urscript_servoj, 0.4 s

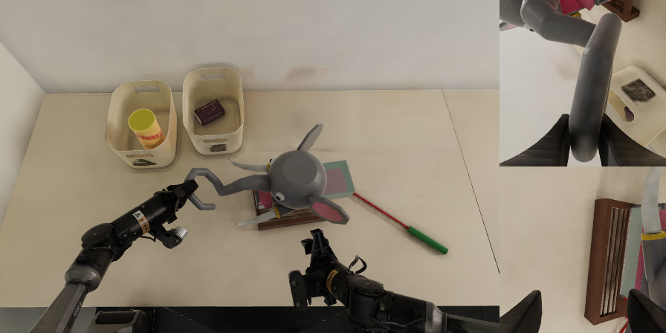R joints 74 56 -31 -34 45 -15, 146 -119 156, 48 26 -83, 82 20 54, 60. L joints -1 69 -27 80 -41 57, 293 157 214, 68 -63 -38, 0 52 -85, 19. Camera 21 8 915, 42 1 -91, 0 -100 -1
servoj([1.2940, 0.9788, -0.5344, -0.5848, 0.7910, -0.2687]) # right
rq_move(95) # right
servoj([-0.0183, 1.2062, -0.4651, 1.3905, -0.7075, 0.9975]) # left
rq_move(205) # left

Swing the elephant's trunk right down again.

servoj([-0.0346, 1.4604, -0.4437, 1.3858, -0.6784, 1.1458]) # left
rq_move(219) # left
